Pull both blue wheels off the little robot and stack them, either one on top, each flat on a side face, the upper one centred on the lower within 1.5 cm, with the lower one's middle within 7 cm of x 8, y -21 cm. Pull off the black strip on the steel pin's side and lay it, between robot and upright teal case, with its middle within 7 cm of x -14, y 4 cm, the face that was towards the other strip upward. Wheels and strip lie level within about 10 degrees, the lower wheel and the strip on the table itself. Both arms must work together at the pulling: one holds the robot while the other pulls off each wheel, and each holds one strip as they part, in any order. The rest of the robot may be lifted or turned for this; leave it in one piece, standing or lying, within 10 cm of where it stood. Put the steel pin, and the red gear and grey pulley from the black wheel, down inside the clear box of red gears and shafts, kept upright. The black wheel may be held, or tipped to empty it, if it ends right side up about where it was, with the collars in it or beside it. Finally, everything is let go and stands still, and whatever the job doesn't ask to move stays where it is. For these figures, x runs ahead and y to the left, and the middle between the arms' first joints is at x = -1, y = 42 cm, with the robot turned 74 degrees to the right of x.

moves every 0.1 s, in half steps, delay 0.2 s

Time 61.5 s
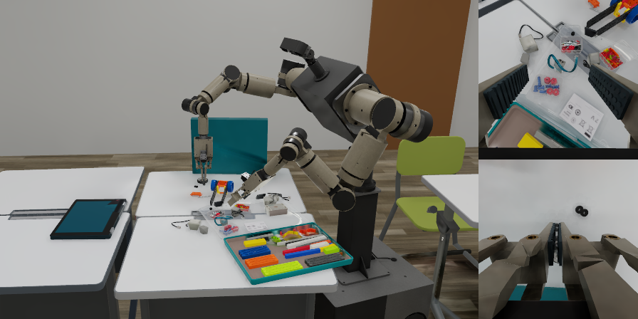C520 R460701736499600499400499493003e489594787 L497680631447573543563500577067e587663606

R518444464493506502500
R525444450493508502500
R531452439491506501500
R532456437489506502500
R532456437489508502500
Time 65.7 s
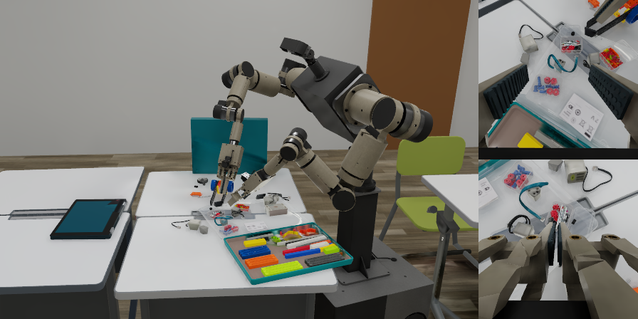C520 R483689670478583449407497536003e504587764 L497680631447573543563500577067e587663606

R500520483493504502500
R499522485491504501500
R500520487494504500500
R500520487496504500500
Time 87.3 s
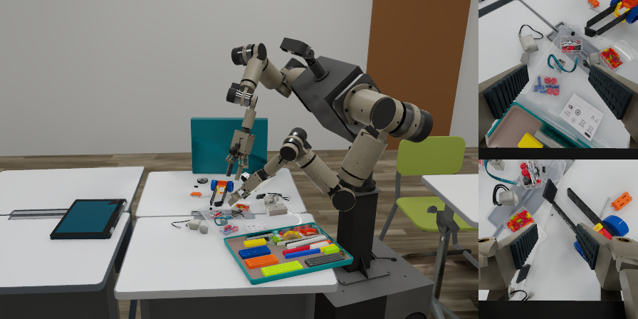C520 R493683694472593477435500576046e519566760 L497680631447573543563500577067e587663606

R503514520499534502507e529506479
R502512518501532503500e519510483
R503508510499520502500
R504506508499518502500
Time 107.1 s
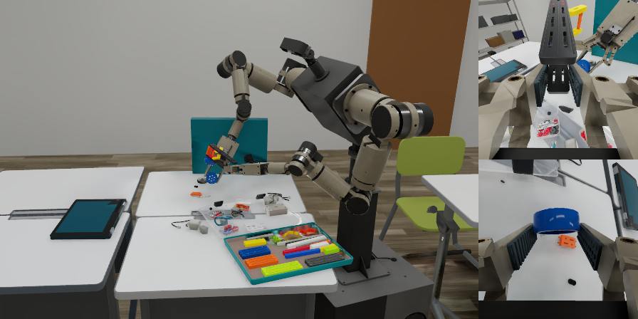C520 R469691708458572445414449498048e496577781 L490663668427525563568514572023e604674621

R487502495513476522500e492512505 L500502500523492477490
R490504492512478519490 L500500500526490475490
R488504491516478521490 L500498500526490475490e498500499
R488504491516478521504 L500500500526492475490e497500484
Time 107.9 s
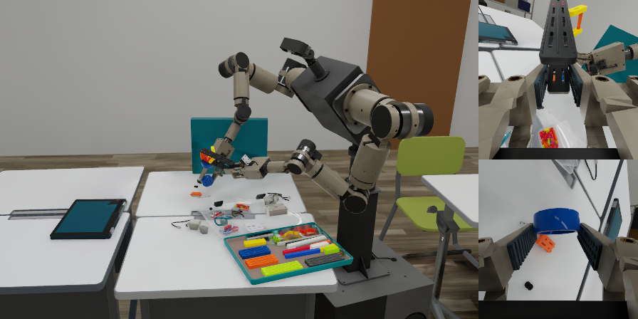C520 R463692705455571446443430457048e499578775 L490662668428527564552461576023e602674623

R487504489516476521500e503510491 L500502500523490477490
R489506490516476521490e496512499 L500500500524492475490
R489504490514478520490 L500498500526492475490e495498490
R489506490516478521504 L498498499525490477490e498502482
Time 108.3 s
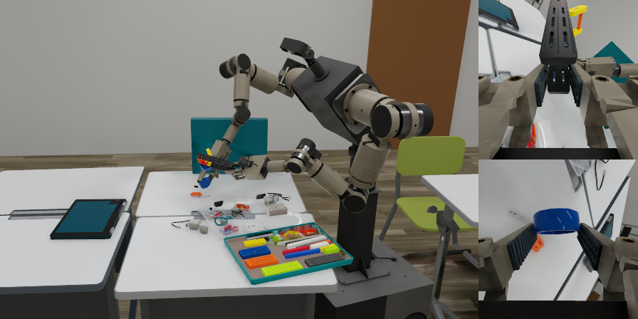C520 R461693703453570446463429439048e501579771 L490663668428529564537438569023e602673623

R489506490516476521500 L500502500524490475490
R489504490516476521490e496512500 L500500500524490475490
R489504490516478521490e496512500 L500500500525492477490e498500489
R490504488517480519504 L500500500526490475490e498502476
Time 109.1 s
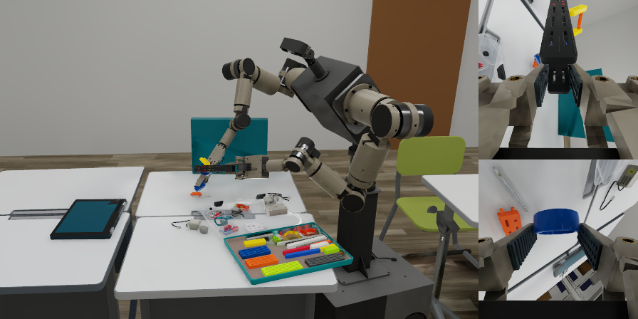C520 R456695698450569447510444418048e505582764 L490662668430530565498408540023e600673623

R489506490518478520500 L501502498524490475490
R489504490518478521490e506510489 L500500500523490477490
R489504490518478521490e500512496 L500498500523488477490
R490506488517480519504 L500498500524488475490e496500482
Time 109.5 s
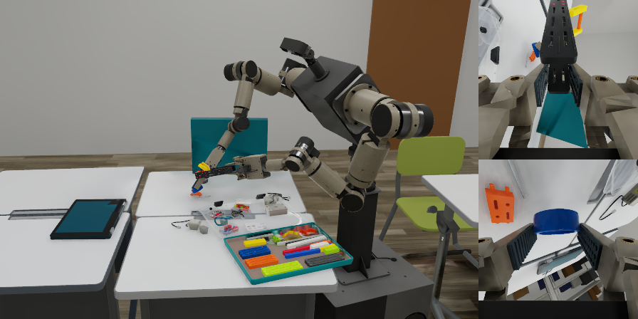C520 R453696696449568448532459415048e508584761 L490662668431531565477405521023e599672623

R489504490517478519500 L497500501524490475490e495502466
R489504490518478520490 L500502500522490476490
R489506490518478520490 L500500500524488475490
R489504490518478520504e496514500 L500500500526490475490e498500489
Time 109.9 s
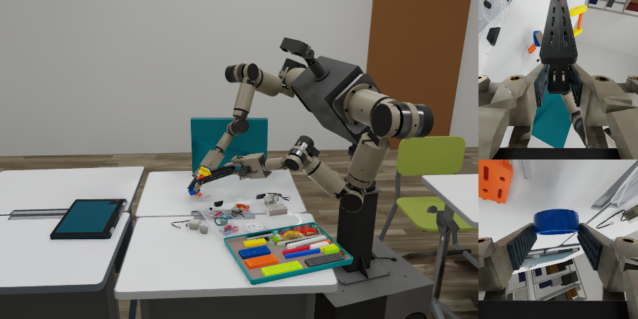C520 R451697693447567448551477417048e509587758 L490662668431532565458409501023e598672622

R489504490518478520500e492514504 L500500500524490475490e498502476
R489504490517478519490 L501502498522488476490
R489512490509488512490 L498498499520490482490
R488520487501498503504 L499498502516494485490e497500480
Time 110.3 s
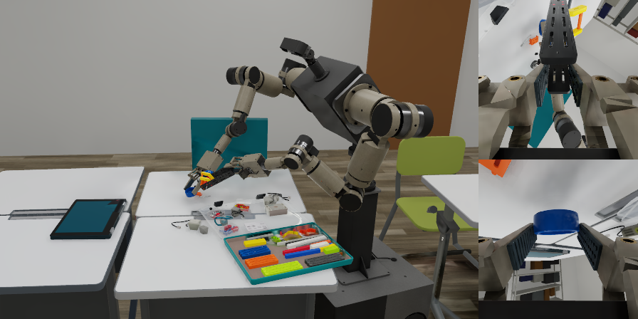C520 R448697691446566448567497426048e511590756 L490662668432533565442421480023e597671622

R488522487 L500500500514494486490e498502465
R489516490500500500490e490524505 L501502498509496488490
R494512493e485516512 L500500500514494484490
R497512497498502499504 L500500500523490479490
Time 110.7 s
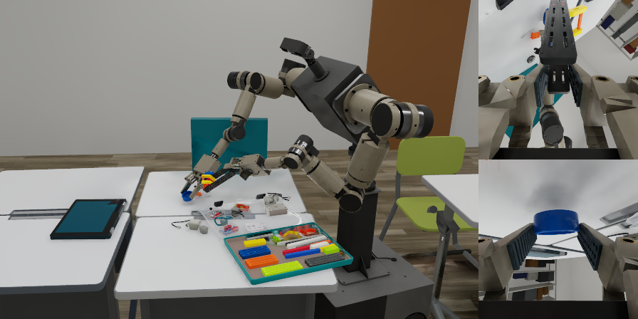C520 R445701688445566448569501428049e512595755 L490662668432534565435431468023e597671620

R499512497 L500500500524488475490e500500489
R499512497501500498490 L500500500524488475490e497500480
R500506500501500498517 L500500500513494488490
R500500500500500500518e491502507
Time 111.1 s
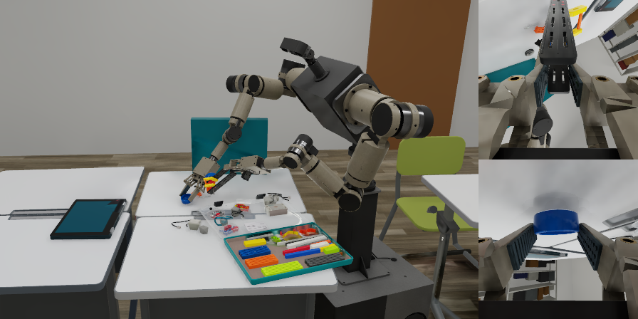C520 R444703687445566448569500428048e510598756 L490662668433534566428450452023e596671621

R500500500500500500514e491502507
hold
hold
hold
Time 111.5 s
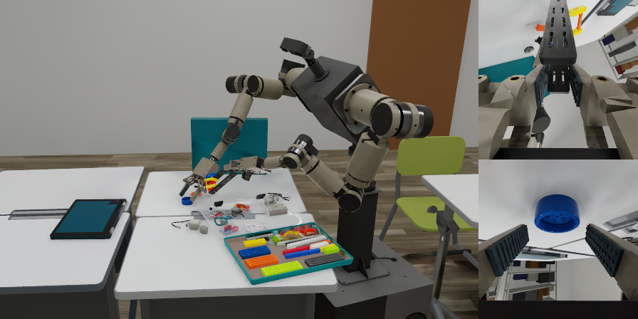C520 R444704687445566448569500428065e510598756 L490662668433534566427454450023e596671620

hold
R505494504
R510486508
R510484508 Le499500474
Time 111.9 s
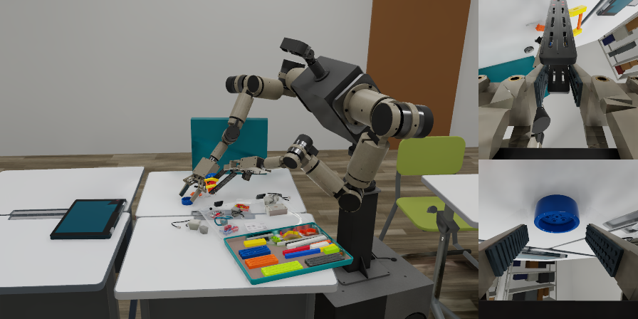C520 R444704688445566448569500428065e509598756 L490662668433534566427454450023e596671620

R508486507 Le499500468
R508488507e482486521
R508488507e482488521
R506492507
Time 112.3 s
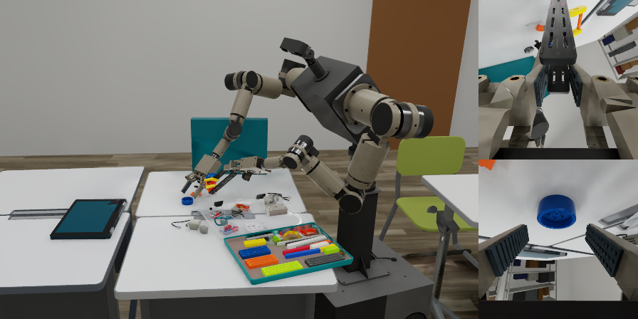C520 R446701689445566448569501428065e508594758 L490662668433534566427454450023e597671617

R503492503 Le498500471
R505492504 Le498498470
R504492506
R505494504
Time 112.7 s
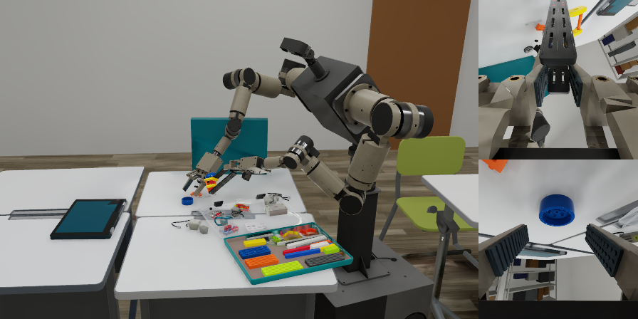C520 R448699691446566448569500428065e506592761 L490662668433534566427454449023e597671615

R503494503e488498515
R503494503e486498516
R503496503
R503496503
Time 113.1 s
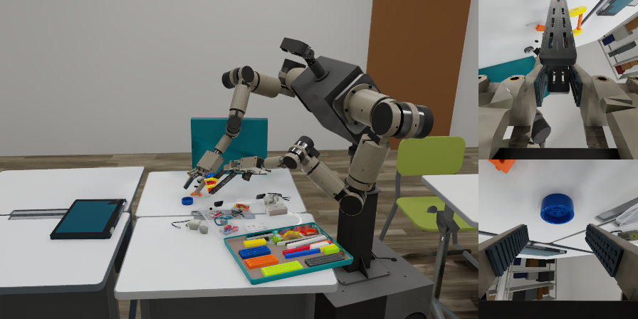C520 R449697691445566448569501428065e504590763 L490662668433534566427454450023e597671613

R503494503 Le497498484
R502496501 Le498498482
R502496501
R503496503
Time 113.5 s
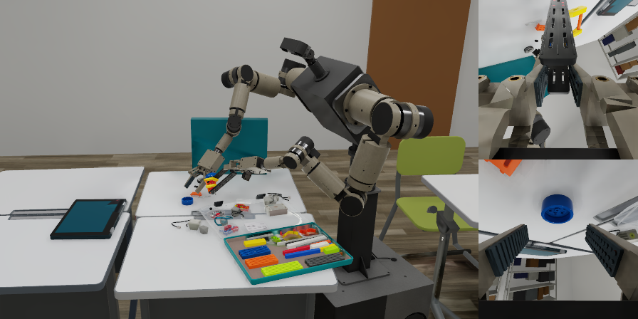C520 R449696692446566448569500428065e503589764 L490662668433534566427454449023e597671612

R501496503e491500512
R502496501e491502512
R504496501
R503498503
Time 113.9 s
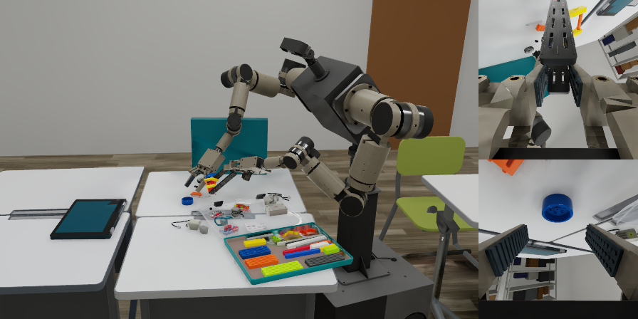C520 R450696693445566448569501428065e502589766 L490662668433534566427454450023e597671611

R501496503
R501496503
R502496501
hold
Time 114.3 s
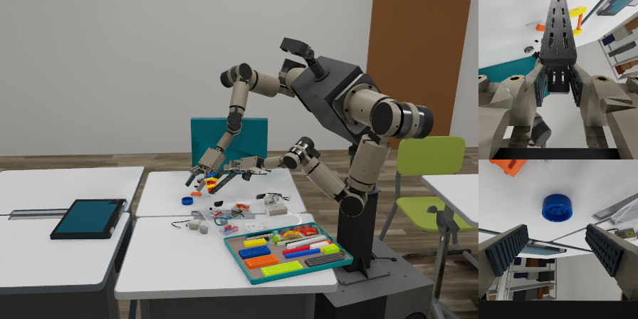C520 R450695693446566448569501428065e502588766 L490662668433534566427454450023e597671611

hold
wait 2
R505494508492508493500
R511488517484518486500
R509492512489514490500
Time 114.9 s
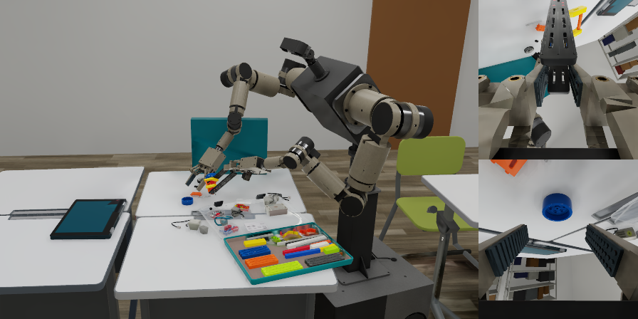C520 R451694694446566448568499427065e501588767 L490662668433534566427454450023e597671611

R509492512487514489500 L493504506
R511486517482518485500 L488506515
R509492512489512490500 L492504510501500498490
R509492512487512489500 L492504510
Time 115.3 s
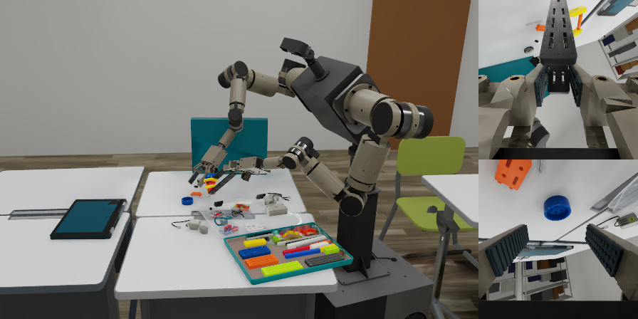C520 R453692697445565448558484420065e497587774 L489663669433534566427454449023e596671612

R513486517482520485500 L488506515503498499490
R509492512489514490500 L492504510
R509492512487512489500 L494504511e495498490
R511486517483518483500 L488506515503500499490e493496491
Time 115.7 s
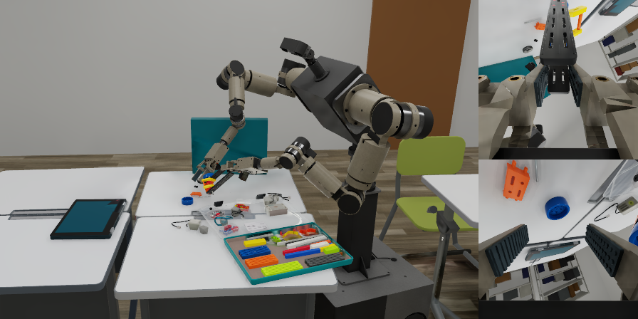C520 R455690700445565447546471416065e493588781 L487664671433534566427455448023e595670614

R509492512489512490500 L493506508
R507490509487514489500 L493504508
R513486511483520483500 L488504515501500498490
R508490507489512490500 L492502510
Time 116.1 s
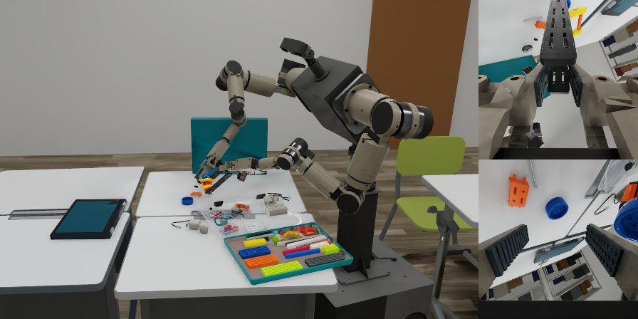C520 R457687702446564446534458416065e491589786 L485665673433533566427457448023e594670613

R507490505489510490500 L493502508
R509486505486516486500 L491506512502498501490e496498494
R507488505489514490500 L491504512e497498490
R508488501488512491500e493512519 L493506508
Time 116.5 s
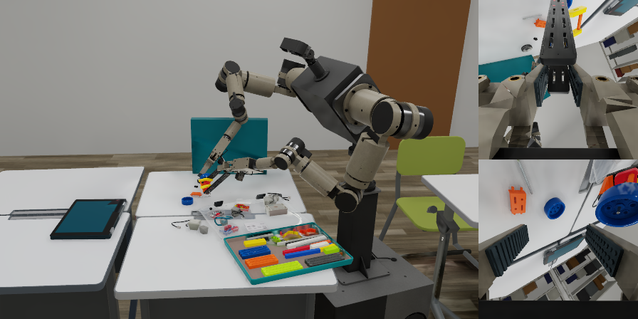C520 R459685704446564446519447418065e489590791 L483666676433533566426458447023e593669615

R509488499487512489500e493514519 L492504510501500498490
R509488499490512488500 L494504511
R504490500492510493500 L495502507
R505492498491506495500 L494502504503500499490
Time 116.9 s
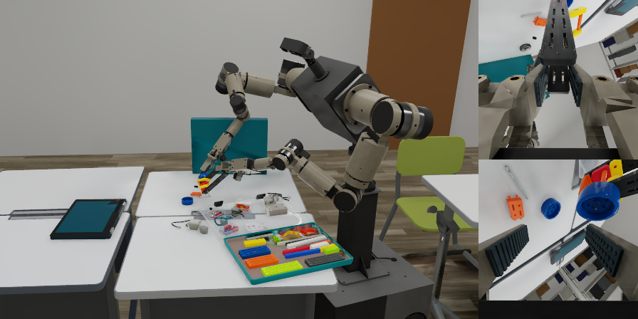C520 R460682704446564446507439421065e488592795 L481667678433533566426459446023e592669614

R505492498492506493500 L493502506e495496490
R503492497494508493500 L495502507e496496488
R503492497494508493500 L496504505
R505492498494506493500 L497502503
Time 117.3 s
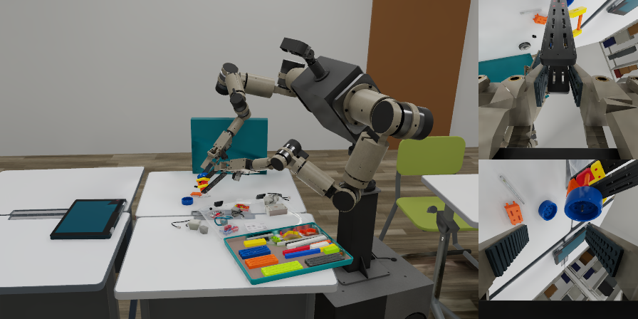C520 R461680704446563445499434425065e487593796 L480667680433533567426460446023e591668614

R503494499495506496500 L497500503
R503496499497504497500 L497500503
R503496497497502497500 L497502503
R503496499495504496500 L499502504
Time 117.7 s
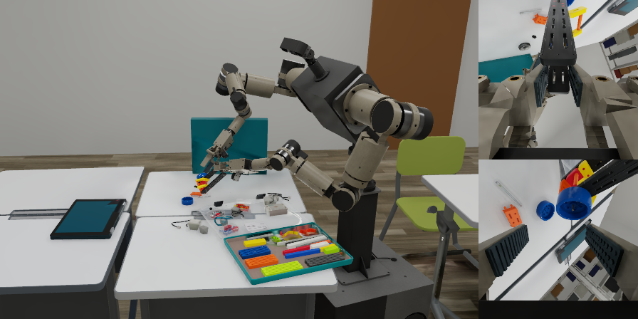C520 R462679704445563445492431428065e487593797 L479668680433533567426460446023e590668614

R503496499495504496500 L499500504500498500490
R503496499497504497500 L497500503e498498489
R503496499497504497500 L499502504e496496482
R503496499 L499504502
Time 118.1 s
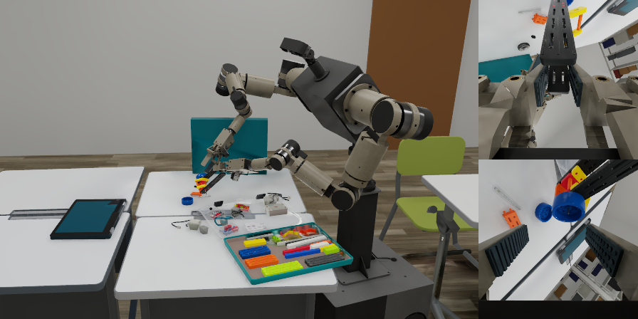C520 R463678703446563445489429430065e487594797 L479668681433533566427460445023e590668614

R503496499497504497500 L497502501
R501496498495504496500 L497500501503500499490
R501496498497502497500 L497500503
R503496499497504497500
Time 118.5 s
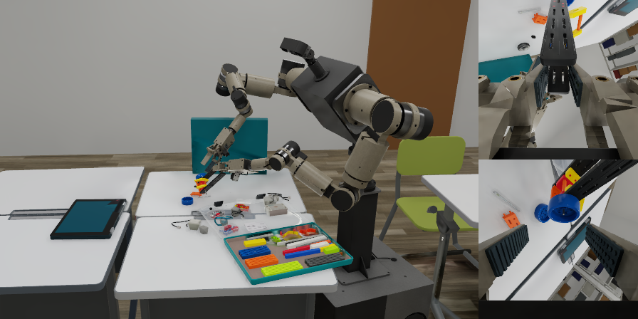C520 R463677703446563445485428433065e487594797 L478668682433533566427461445023e589667612

R503496499 L499500502
R503496499497504497500 L499500504
L497502503
hold
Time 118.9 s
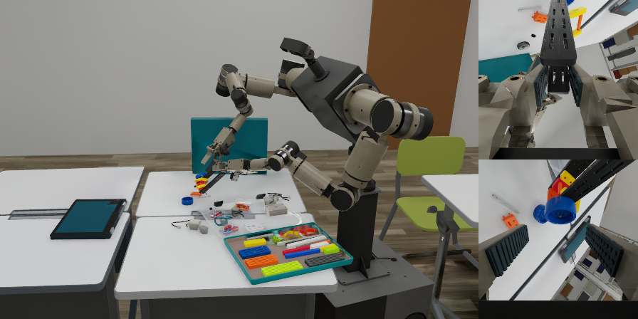C520 R463676703446563444482427435065e487594798 L478668682433533566426461445023e589667613

L500500500
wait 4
R495508492
R491514484
R489518483
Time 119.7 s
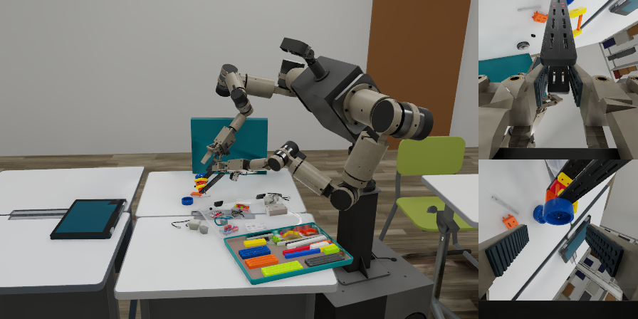C520 R463676702446563445480426435065e487594797 L478668682433532566426461445023e589667613

R490516486
R490514486502500501500
R489516483
R490516486
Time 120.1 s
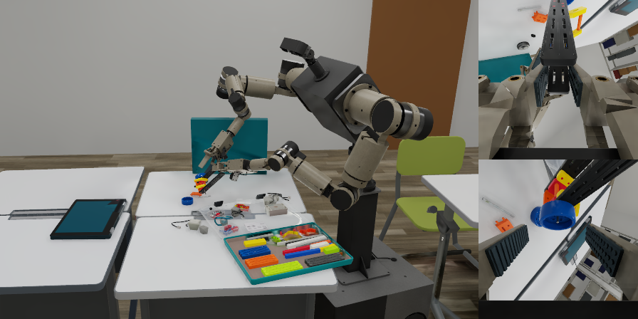C520 R461679699445563445480426435065e487597794 L478668682433532566426461445023e589667613

R492514486
R491512488
R491512490
R494508493
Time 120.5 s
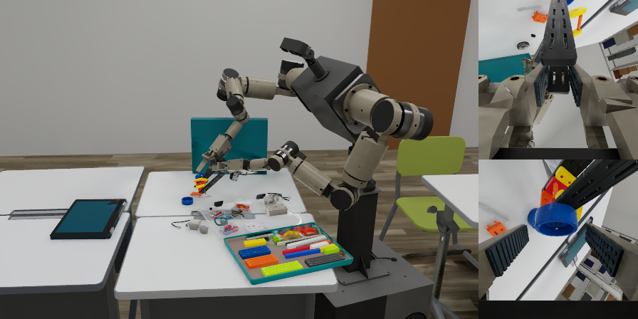C520 R459682695445563445481426435065e488599791 L478668682433532566426461445023e589667613

R497504497502500501477
R498500499502498501477
R500500500500498500483
R499500502500500500494
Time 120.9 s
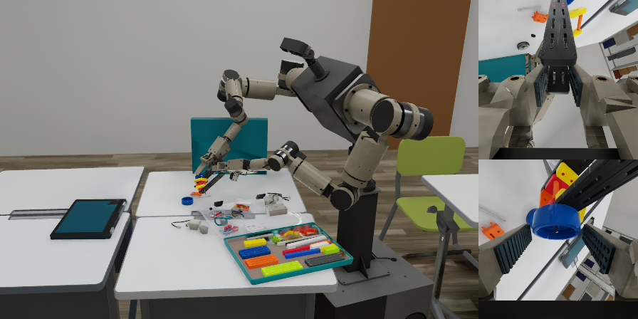C520 R458684694445563445481427435054e489599790 L478668682433532566426461445023e589667613

R500500500500500500494
R500500500500500500494
R498496506500500500504
R497492509
R496492511
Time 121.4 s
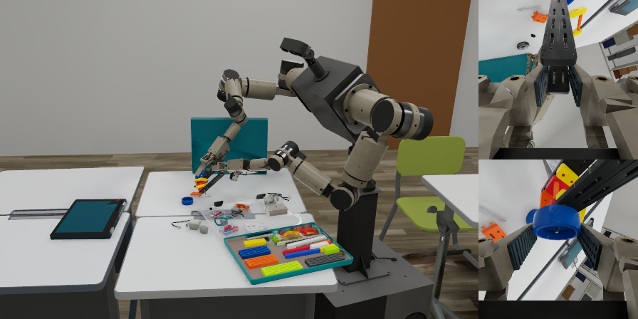C520 R458684694446563445481427435048e489599790 L478668683433532566426461445023e589667613

R496492511
R493484519
R490476528
R494486517
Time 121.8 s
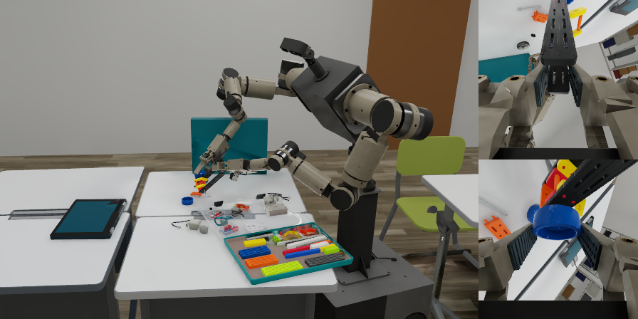C520 R457682697446564445481427434048e488598793 L478668683433532567426461445023e589667613

R499496504
hold
hold
R494500500504496506500 L512500496496504505490
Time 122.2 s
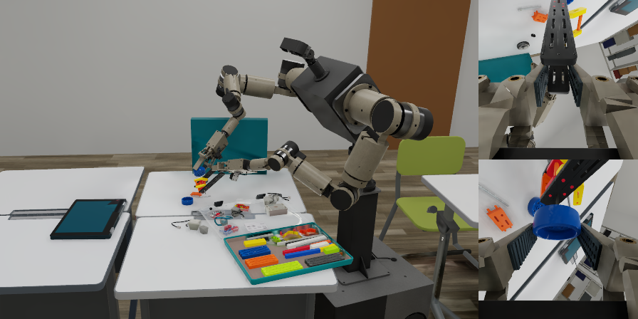C520 R456679700446563445481427434048e487595796 L478668683433532567426461445023e589667613

R489502502509490510500 L522500491492506510490
R488504504511488510500 L525502490492506510490
R488502504509490510500 L525502490492506510490
R489502502510490508500 L525502490492506510490
R489504502510490508500 L525504490490506509490
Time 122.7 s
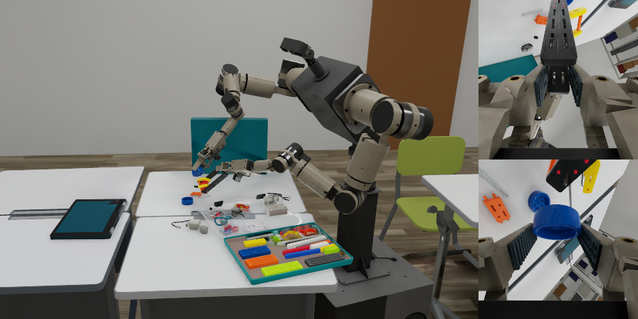C520 R454680701445563445491430429048e487594795 L482668681433532568427454450023e592668609

R489504500509490510500 L525504490490508511490
R489504500509490510500 L522502491492508510490
R492504499511488510500 L522502491492506510490
R492506497511488510500 L526502493491506512490
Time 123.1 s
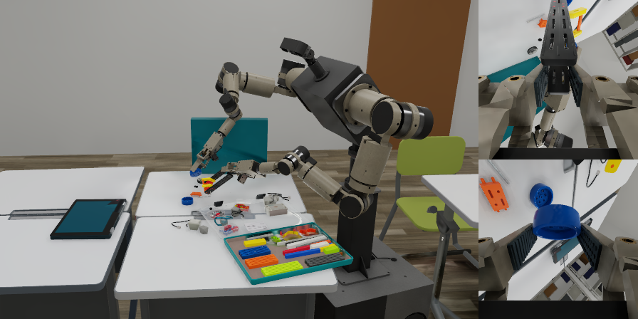C520 R451681701445564446501436423048e488592794 L487669679435531569429445457023e596670603

R493508495509488510500 L527504491491508514490
R495506496509490510500 L522504491491508512490
R494510493513488511500 L523506496488508515490
R493514489516482514500 L526508499484510522490
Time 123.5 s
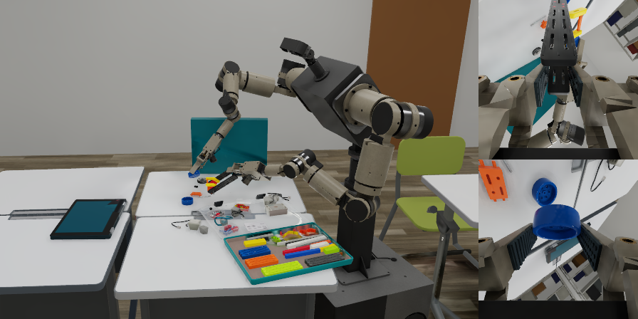C520 R450682700445564446513442419048e489590791 L493669677435530570432436465023e599670598

R495510492511486510500 L520508499488508515490
R497512490512486513500 L516508502487510517490
R497516486519480518500 L518510504482514525490
R497520484521478518500 L517514506481514527490
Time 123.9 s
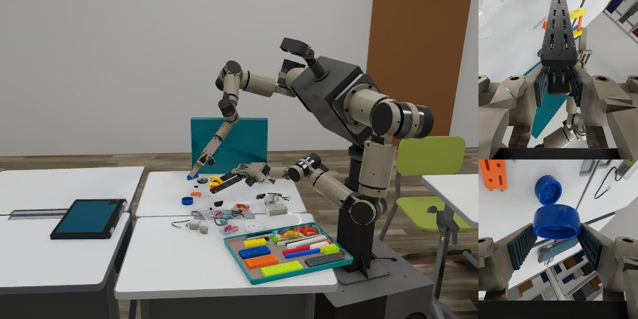C520 R448684698445564446527453416048e491589786 L497671676437528572439424476023e603670592

R494518483520478520500 L514516507481514529490e511500487
R495518483519478518500 L514516507481514527490e510500491
R497520484519480518500 L514512509483512528490
R496512492511490510500 L507508505490508516490
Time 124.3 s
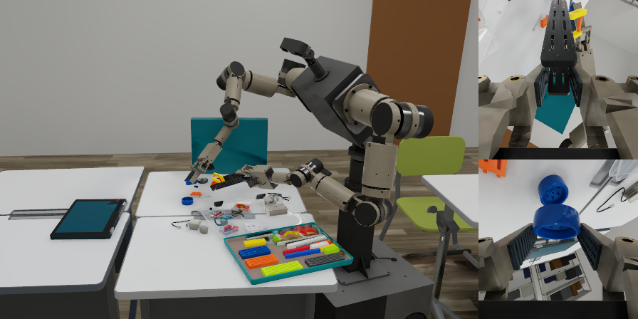C520 R448689695445564447547471417048e494589778 L501673678439525575456411494023e604669587

R499510491509488510500 L507510505491508514490
R498514489514482514500 L508510507485510522490e502498494
R497512490513488511500 L509510505487508517490e505504504
R497510490511490510500 L507506505491506514490
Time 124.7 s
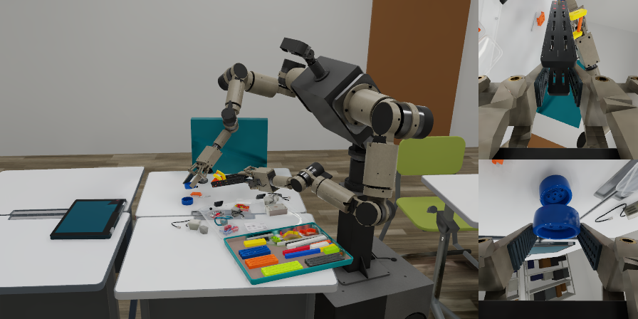C520 R447691692445564447559485421048e497590772 L503675679441523577470405505023e604667584

R498512489512486513500 L506508507489508517490
R497512490511486510500 L508508507489508517490
R500508496506492507500 L506506502492506510490e504506508
L505506504492506510490e505508510
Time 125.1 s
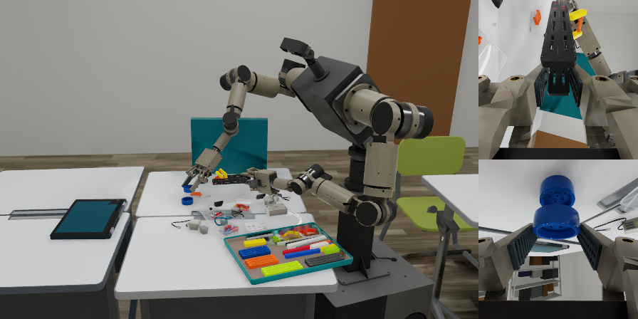C520 R446694690444564447567498426048e501591767 L504677681442522579483403515023e604667583

L506504507493506514490
L507508505490508516490
L505506504491506514490
L505506504493506512490e510512514
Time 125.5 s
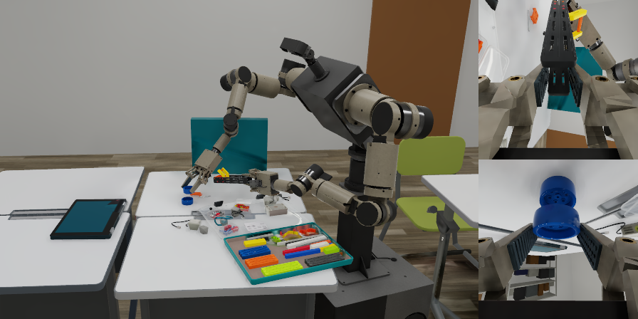C520 R446695689444564447569501428048e501592766 L506679682444521580494403522023e604667583

L505506504494506511490e512514519
L503502503495504509490
L505504504495504509490
L504504501495504509490
